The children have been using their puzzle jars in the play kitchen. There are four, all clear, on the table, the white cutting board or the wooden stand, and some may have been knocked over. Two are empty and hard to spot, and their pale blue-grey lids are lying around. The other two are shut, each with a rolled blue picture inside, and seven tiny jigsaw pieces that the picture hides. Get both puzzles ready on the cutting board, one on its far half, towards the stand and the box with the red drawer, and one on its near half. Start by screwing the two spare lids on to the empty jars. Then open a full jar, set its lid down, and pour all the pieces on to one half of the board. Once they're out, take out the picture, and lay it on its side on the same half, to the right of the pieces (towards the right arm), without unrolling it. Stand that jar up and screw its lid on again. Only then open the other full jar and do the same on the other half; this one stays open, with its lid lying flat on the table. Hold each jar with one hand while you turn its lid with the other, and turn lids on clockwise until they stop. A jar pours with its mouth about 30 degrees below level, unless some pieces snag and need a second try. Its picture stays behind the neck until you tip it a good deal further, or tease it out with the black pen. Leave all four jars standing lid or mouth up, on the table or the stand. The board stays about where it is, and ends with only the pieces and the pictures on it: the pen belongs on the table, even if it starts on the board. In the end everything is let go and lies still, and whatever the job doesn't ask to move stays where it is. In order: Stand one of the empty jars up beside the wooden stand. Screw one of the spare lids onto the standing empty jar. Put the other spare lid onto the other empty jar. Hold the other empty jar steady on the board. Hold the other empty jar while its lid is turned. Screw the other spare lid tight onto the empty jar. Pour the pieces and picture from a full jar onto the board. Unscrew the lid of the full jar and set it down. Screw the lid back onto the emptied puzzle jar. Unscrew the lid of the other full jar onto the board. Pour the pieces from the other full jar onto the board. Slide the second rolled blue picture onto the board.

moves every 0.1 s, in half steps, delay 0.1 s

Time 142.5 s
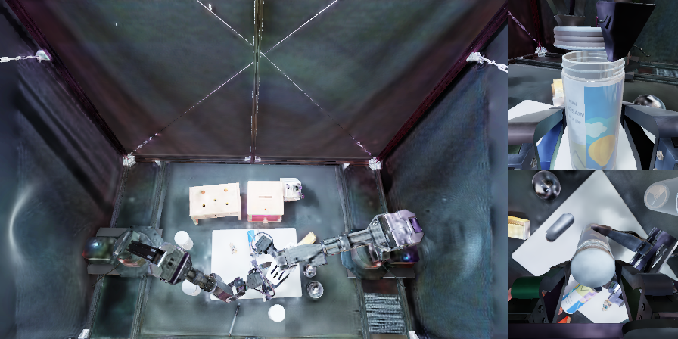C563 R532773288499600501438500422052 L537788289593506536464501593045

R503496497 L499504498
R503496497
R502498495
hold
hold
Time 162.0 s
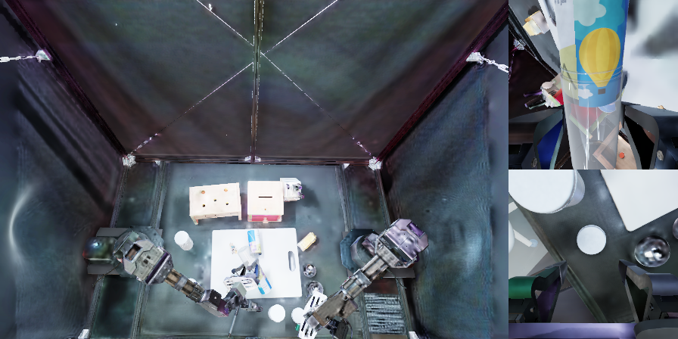C563 R553786250498600499546502589062 L505788298544550574572430504045

L437514536484480470490
L438518534485482474490
L440520528486484476490
L446514526489490483490
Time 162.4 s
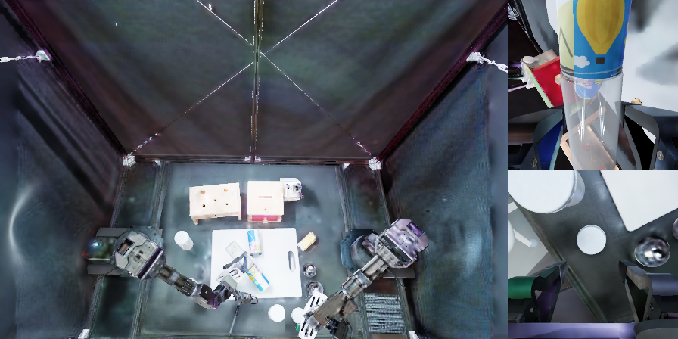C563 R553786250498600499546502589062 L495791304544550575555419521045

L451508528494494490490
L465506521
L481506512
L490504506
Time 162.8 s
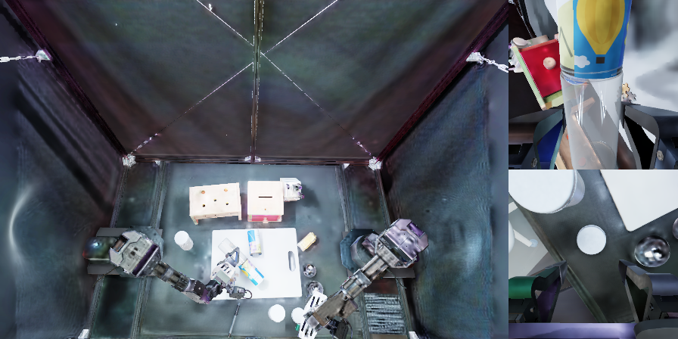C563 R553786250498600499546502589062 L489792307544550575549417527045

L491502506
L491502504
L491502506
L495500504
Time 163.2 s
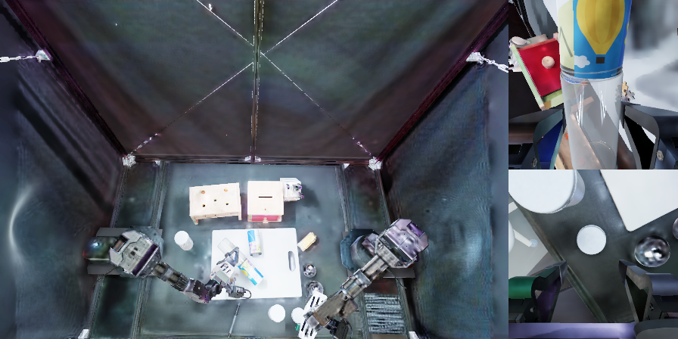C563 R553786250498600499546502589062 L489793307544550575549417527045

L497498503
hold
hold
hold
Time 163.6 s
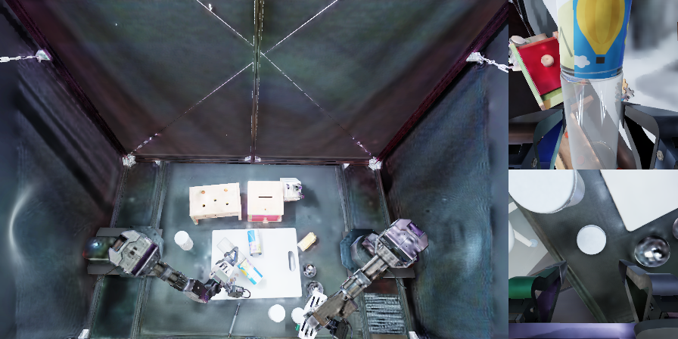C563 R553786250498600499546502589062 L488793308544550575549417527045

hold
L511502489
L520504481
L535504469
L541506462
L535502469
L525502477
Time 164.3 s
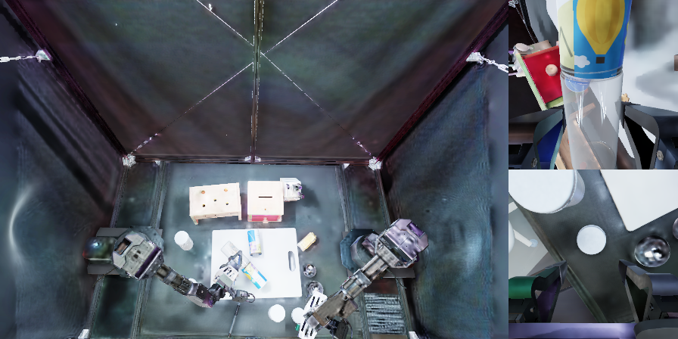C563 R553786250498600499546502589062 L493792303544550575548417527045

L517502484
L510502492
L507504495
L507504495
